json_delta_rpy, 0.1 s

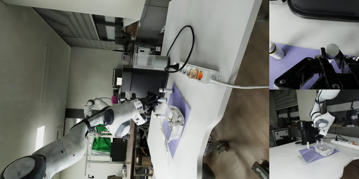R 765 -49 81, 63 7 -77, 11 -99 0, 22. Camera 26 -475 310, 89 45 -10, -6 -11 -99

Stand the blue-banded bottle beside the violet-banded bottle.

{"arm": {"grip": 0.00}}
